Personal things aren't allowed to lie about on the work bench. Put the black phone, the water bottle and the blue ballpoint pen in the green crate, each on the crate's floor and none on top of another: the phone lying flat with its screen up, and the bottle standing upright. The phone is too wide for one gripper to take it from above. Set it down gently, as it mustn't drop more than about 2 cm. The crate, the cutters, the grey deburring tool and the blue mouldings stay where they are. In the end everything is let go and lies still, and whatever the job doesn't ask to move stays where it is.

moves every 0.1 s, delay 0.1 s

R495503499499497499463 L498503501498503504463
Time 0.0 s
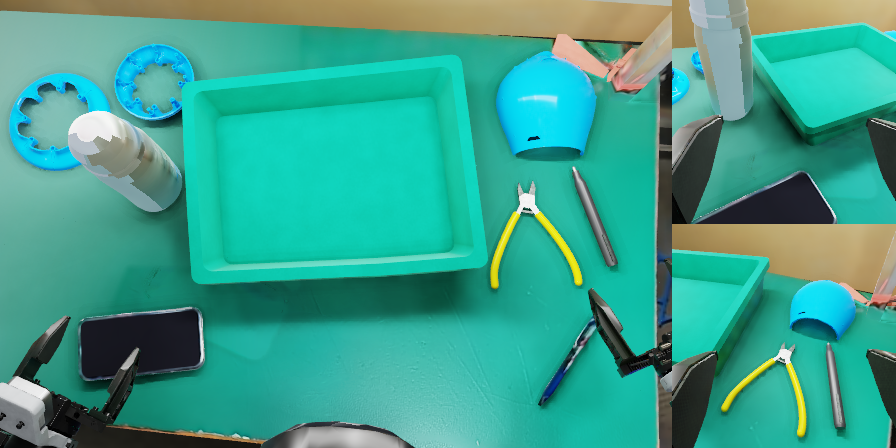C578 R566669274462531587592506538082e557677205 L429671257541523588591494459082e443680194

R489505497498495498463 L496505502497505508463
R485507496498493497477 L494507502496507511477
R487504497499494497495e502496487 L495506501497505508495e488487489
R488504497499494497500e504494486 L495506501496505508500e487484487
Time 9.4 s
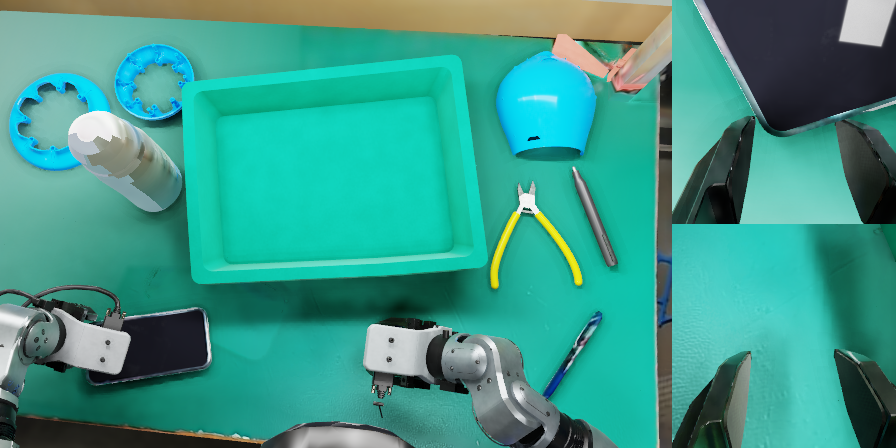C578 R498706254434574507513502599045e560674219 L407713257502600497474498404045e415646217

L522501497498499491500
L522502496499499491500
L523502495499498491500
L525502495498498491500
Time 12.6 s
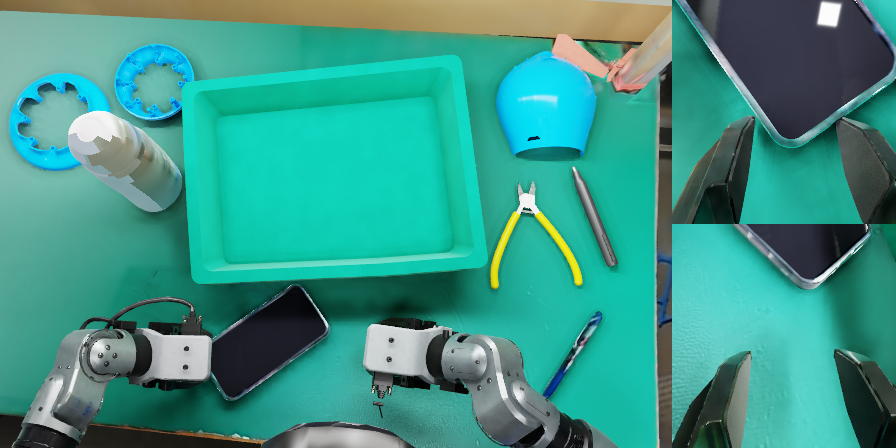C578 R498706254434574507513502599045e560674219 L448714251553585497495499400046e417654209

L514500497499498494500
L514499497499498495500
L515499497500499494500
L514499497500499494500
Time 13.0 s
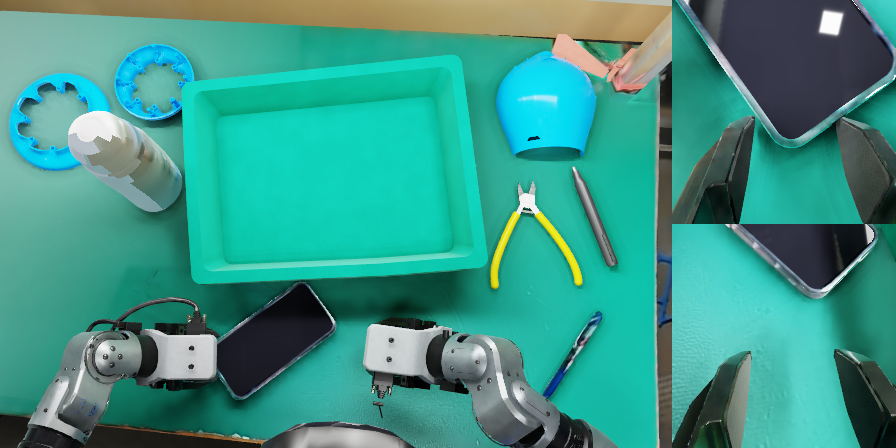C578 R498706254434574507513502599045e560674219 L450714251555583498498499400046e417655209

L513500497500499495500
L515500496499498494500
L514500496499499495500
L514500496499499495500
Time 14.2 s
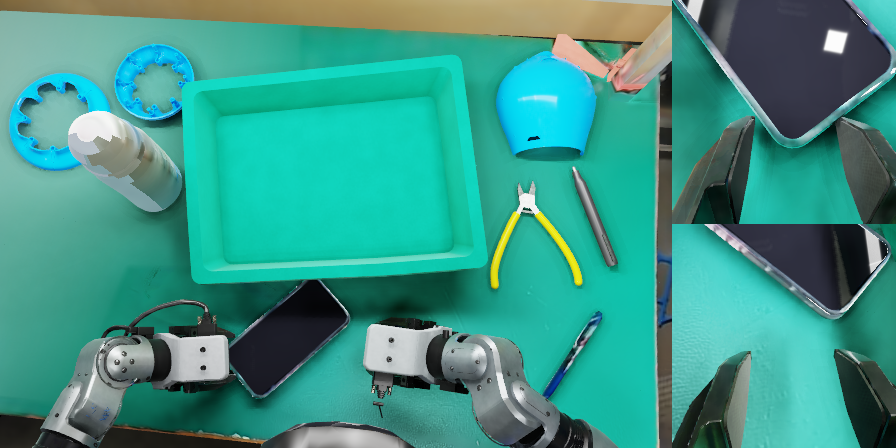C578 R498706254434574507513502599045e560674219 L456714250561579501503499400046e418657208

L510499496499500496500
L510499496499500496500
L510499496500500496500
L510499496500500496500
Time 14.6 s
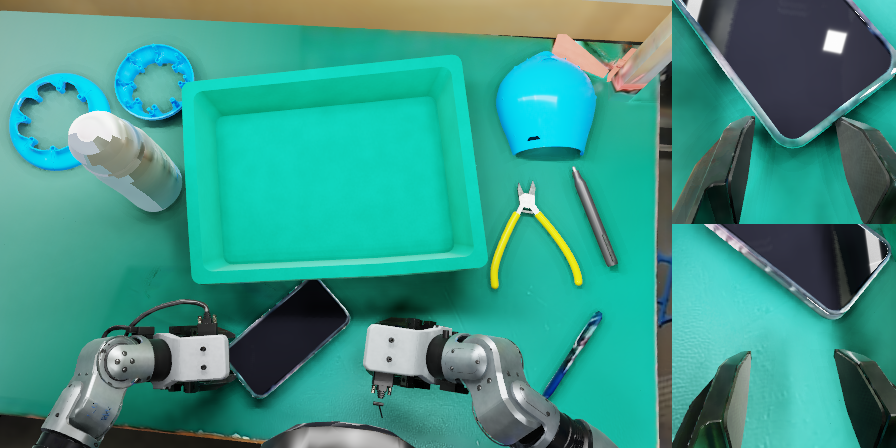C578 R498706254434574507513502599045e560674219 L456714250561579501504499400046e418657208

L507499497500501497500
L503499499
hold
hold
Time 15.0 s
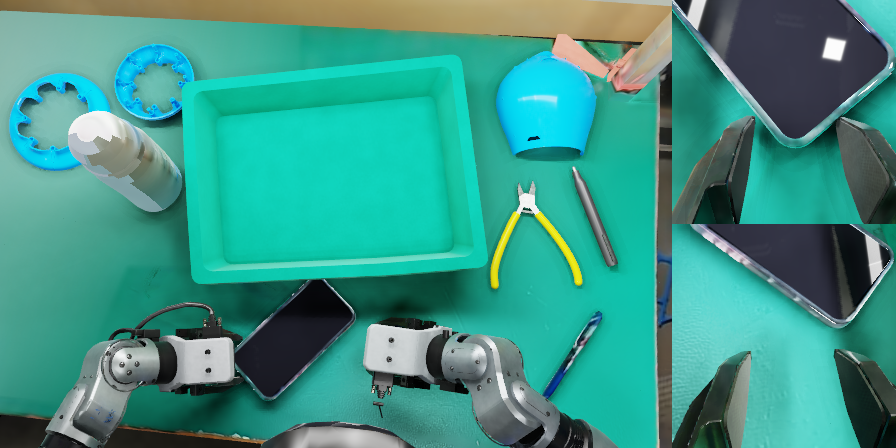C578 R498706254434574507513502599045e560674219 L458714250563577501503499400046e418658207

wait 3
R497502505500503501500
R494504509500505502500
R493507513500507502500
R497506510500505500500
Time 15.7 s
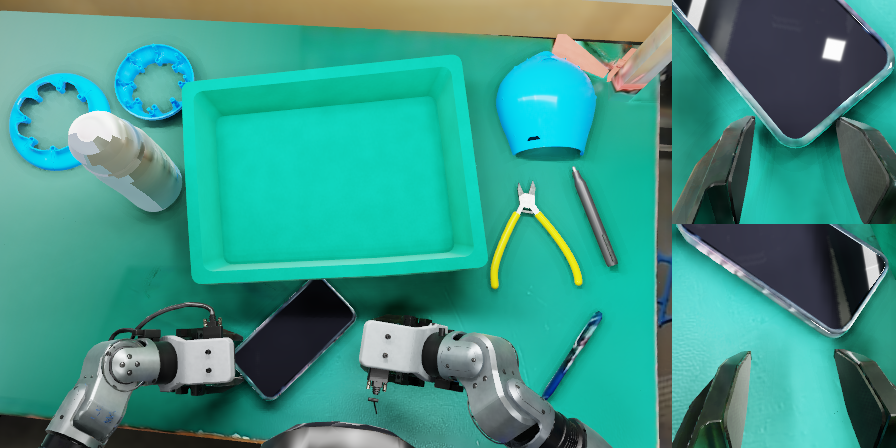C578 R496707256432573510517503598045e558676219 L458714250564577501503499400046e418658207

R497505511501506500500
R495505512501507501500
R493507513501508502500
R497506509500505501500
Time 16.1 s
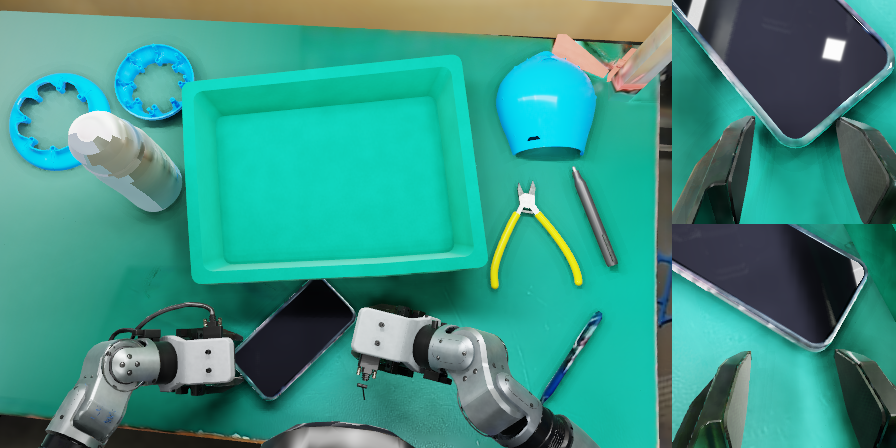C578 R494708260431571515523502597045e555677219 L458714250564577501503499400046e418658207

R498510505
R498514502
R496516502
R494513501
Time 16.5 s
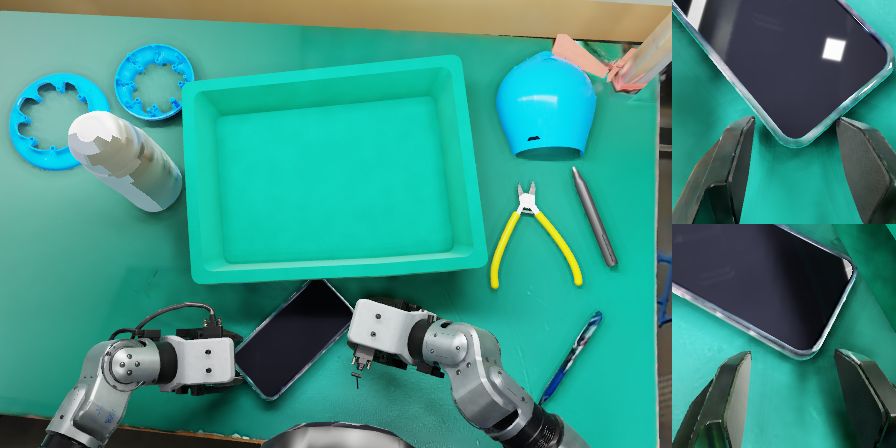C578 R493712263432571518527502596045e553678219 L458714250564577501503499400046e418658207

R492510501
R492506498 L501501502
R492503496 L503502503
R498502491500498498500 L502502503
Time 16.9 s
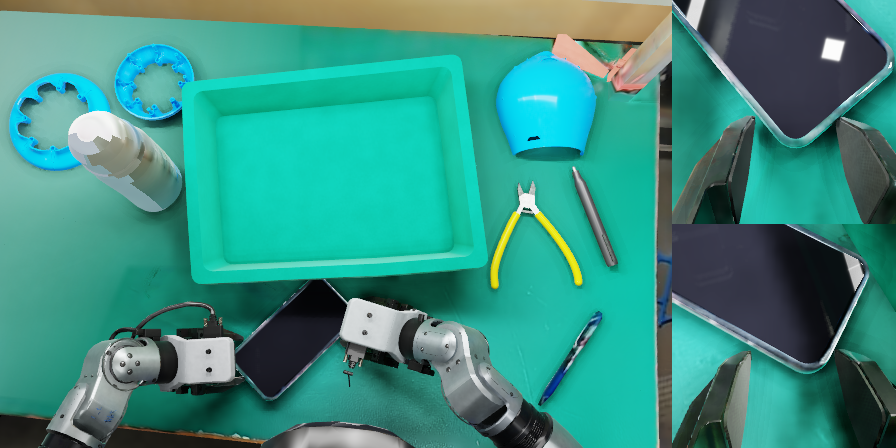C578 R491714263432571518527502596045e552679219 L458714250563577500502498400046e418658208

R504501487499495498500 L502502502
R502500487499495499500 L502501503
R502500485498494500500 L501500503
R503500483498494500500 L501500503
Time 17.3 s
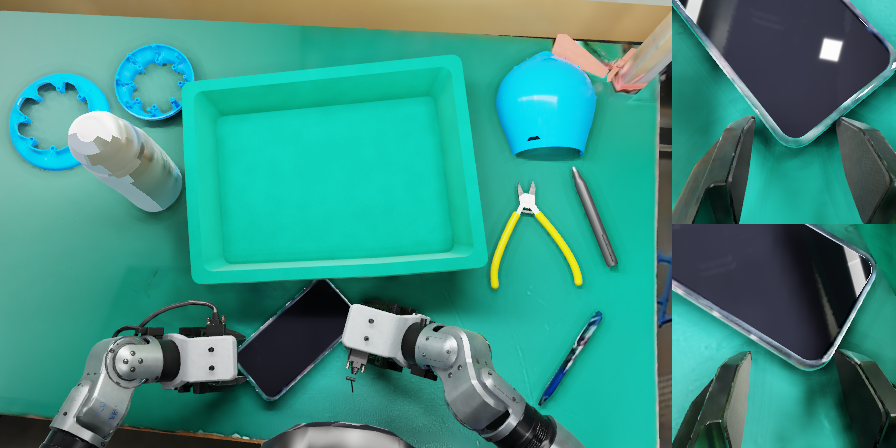C578 R493714261434573517525500597045e553678218 L459714250563577500502498400046e418659208

R503500481498493500500 L501500503
R502500482498493500500 L501500503
R501500484498494500500 L501500502
R501500484498494500500 L501500502
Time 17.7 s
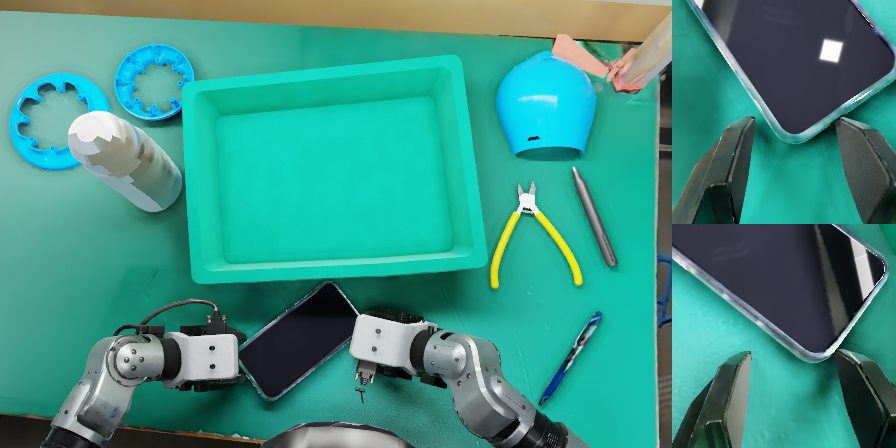C578 R495714258434574515520499598045e556677217 L459714251563577500502498400046e419659209

R500500484497494500500 L502500502
R500500484497494500500 L502500502
R499500485498494501500 L502500502
R499500485498495501500 L502500502
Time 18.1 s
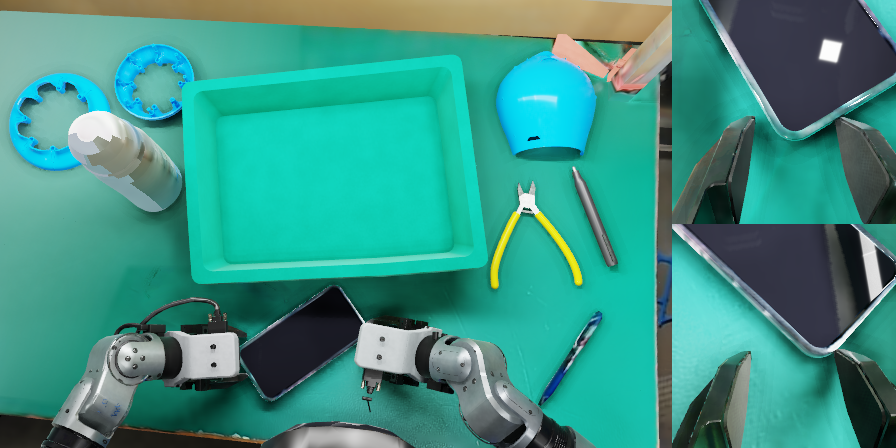C578 R497714256435575512517499598045e557676216 L459715251563577500503498400046e419659209

R498500487498495501500 L502499502
R498500490497496501500 L500499500
R498500493497497501500 L499499499
R499500494497497501500 L497499498
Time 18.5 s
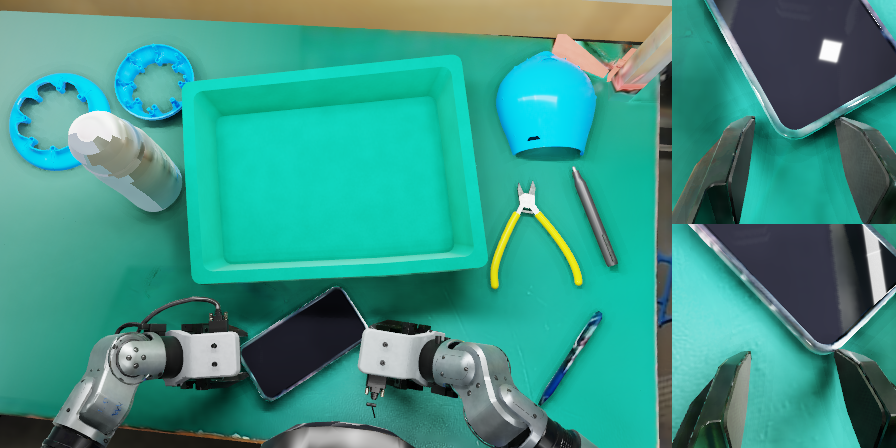C578 R497714254435575510515499599045e559676216 L460715251563577501503498400045e419659209

R500500496498498501500 L496499497
R502500498498498501500 L495499497
R502501499 L494500498
R501501501 L496500498
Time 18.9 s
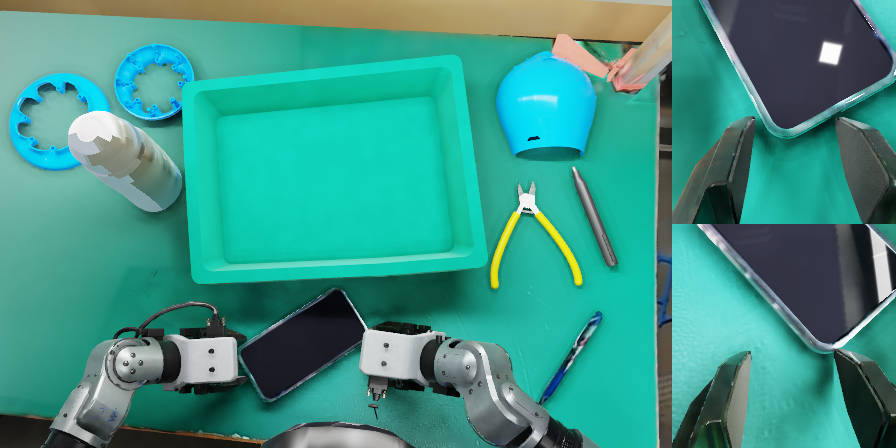C578 R498714254434575508513500599045e559675216 L459714250564577501502499400045e419659208

R500501503 L497500497
R499501504 L498500496
R498501503 L498500497
R498501502 L498500496
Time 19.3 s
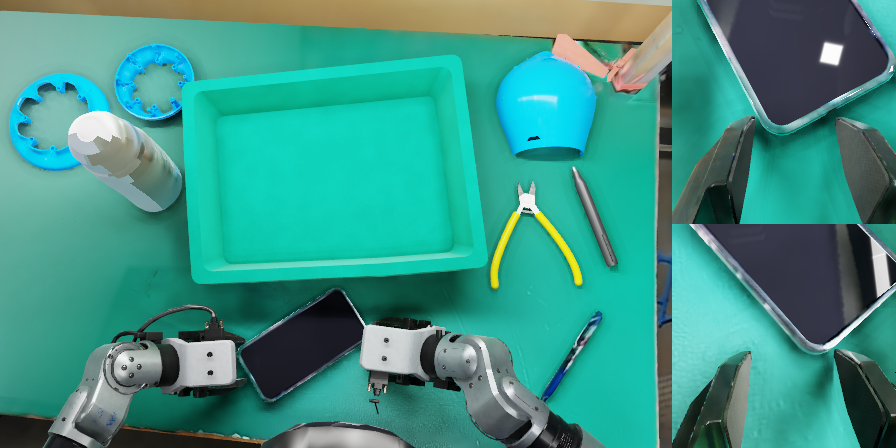C578 R498714255434575508512500599045e559675217 L459714249564577502503499400045e418658207

L498500497
L498500498
L498500498
L498500498
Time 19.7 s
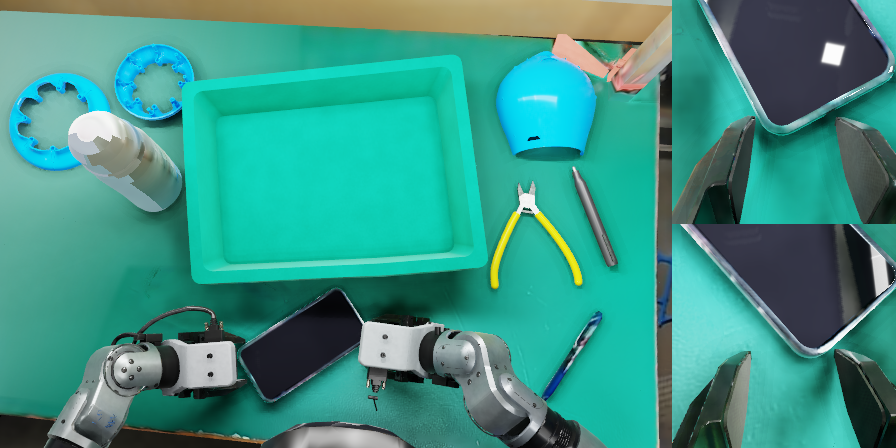C578 R497714256434575508512501599045e558676218 L459714249564577502504500400045e418658206

L498500498
L498501499
L498501499
hold
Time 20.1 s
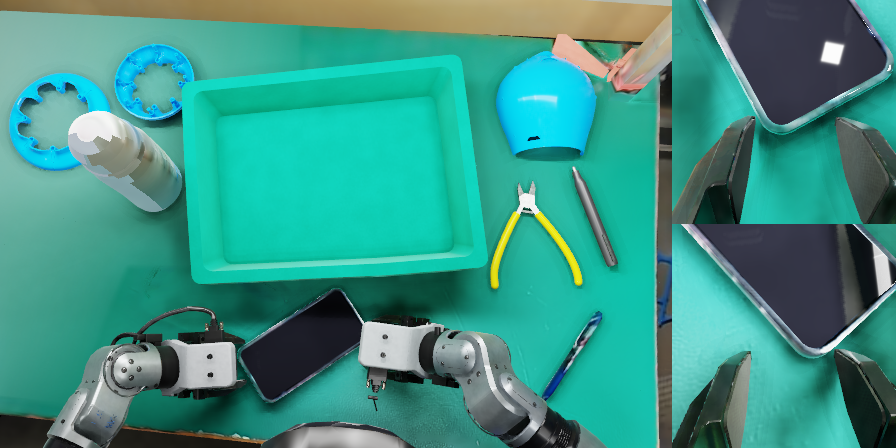C578 R497714256434575507512501599045e558675218 L459714249564577502503500400045e418657206

hold
R498501506500497500500 L500501499499497500500
R496501511500495500500 L500501498500495500500
R495501512500493501500 L501501499500494500500
R493502506499496501500 L506500501500496500500
